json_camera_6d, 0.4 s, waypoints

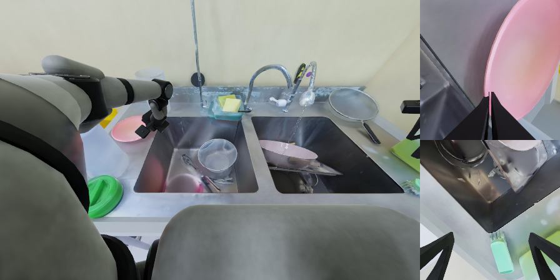R 607 15 389, -8 64 76, 64 -56 53, 89. L -290 -51 648, -60 41 69, -72 -65 -23, 2. Base. Camera 463, 0 -70 -72
{"right": {"position": [0.607, 0.015, 0.389], "rotation": [-0.765, -0.531, 0.364, 0.639, -0.556, 0.532], "gripper": 0.089}, "left": {"position": [-0.290, -0.051, 0.648], "rotation": [-0.351, 0.636, -0.687, -0.723, -0.650, -0.234], "gripper": 0.002}, "base": [0.000, 0.000, 0.000]}

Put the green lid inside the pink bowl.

{"right": {"position": [0.607, 0.015, 0.390], "rotation": [-0.765, -0.531, 0.364, 0.639, -0.556, 0.532], "gripper": 0.089}, "left": {"position": [-0.288, -0.051, 0.648], "rotation": [-0.354, 0.638, -0.684, -0.725, -0.650, -0.230], "gripper": 0.030}, "base": [0.000, 0.000, 0.000]}
